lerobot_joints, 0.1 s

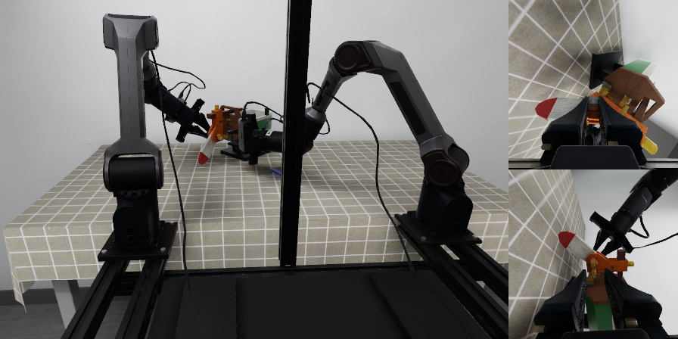R joints 45 129 -59 -5 -60 -85, 369 115 104, 63 77 -9, 9 4 99, 27. L joints 8 114 -72 -65 56 5, 430 191 102, 30 -69 -66, 56 -43 70, 15. Camera -560 126 375, 92 -8 -37, -8 -100 0
{"right_j1.pos": 45.5, "right_j2.pos": 128.6, "right_j3.pos": -58.9, "right_j4.pos": -4.7, "right_j5.pos": -60.1, "right_j6.pos": -85.3, "right_grip.pos": 27, "left_j1.pos": 8.5, "left_j2.pos": 114.4, "left_j3.pos": -71.6, "left_j4.pos": -64.9, "left_j5.pos": 56.0, "left_j6.pos": 4.7, "left_grip.pos": 15}

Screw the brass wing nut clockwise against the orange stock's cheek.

{"right_j1.pos": 44.8, "right_j2.pos": 131.6, "right_j3.pos": -60.5, "right_j4.pos": -5.1, "right_j5.pos": -64.1, "right_j6.pos": -87.8, "right_grip.pos": 26, "left_j1.pos": 8.5, "left_j2.pos": 114.4, "left_j3.pos": -71.6, "left_j4.pos": -64.9, "left_j5.pos": 56.0, "left_j6.pos": 4.7, "left_grip.pos": 0}
